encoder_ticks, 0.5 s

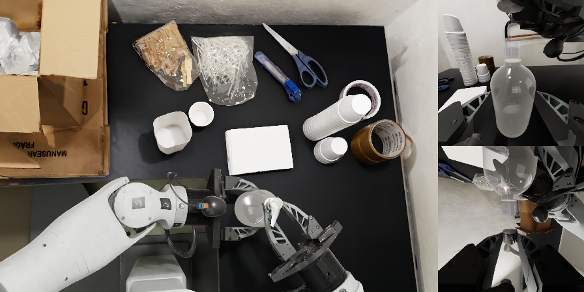R joints -145 -91 117 -96 -156 43 -68, 156 -199 197, 84 55 -5, -55 84 -1, 26. L joints 87 -79 -30 -63 -1 -24 -34, 154 -207 76, -6 -97 -24, -100 6 0, 68. Camera 145 -2 921, 16 -15 -98, -5 -99 14
401,1010,3383,954,275,2537,1274,26,3039,1150,1706,1328,2039,1779,1658,68

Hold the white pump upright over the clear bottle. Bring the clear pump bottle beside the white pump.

418,1017,3380,981,274,2549,1269,0,3039,1150,1706,1329,2040,1780,1658,29
